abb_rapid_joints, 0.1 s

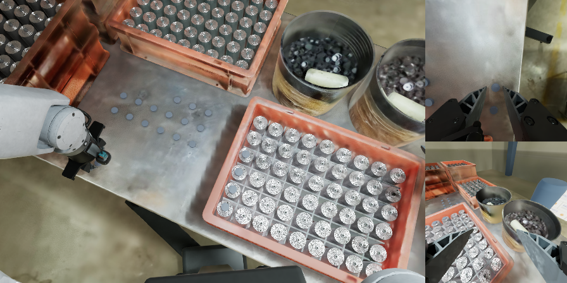R joints 13 57 -8 -127 55 30 49, 251 -413 278, 78 28 -56, 35 -94 1, 78. L joints -32 -59 84 -106 -35 1 -25, 339 287 28, 0 0 -100, -89 46 0, 30. Camera 102 7 793, 33 -2 -95, -8 -100 0
T_ROB_R: MoveAbsJ [13.5,57.4,-8.1,-126.9,54.8,30.5,49.4], vmax, fine, tool0;
T_ROB_R: g_MoveTo 78.4;
T_ROB_L: MoveAbsJ [-32.4,-58.8,84.3,-105.9,-35.1,1.5,-24.9], vmax, fine, tool0;
T_ROB_L: g_MoveTo 29.9;

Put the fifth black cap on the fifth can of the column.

T_ROB_L: MoveAbsJ [-32.3,-58.6,84.5,-105.7,-35.0,1.1,-25.0], vmax, fine, tool0;
T_ROB_L: g_MoveTo 30.0;
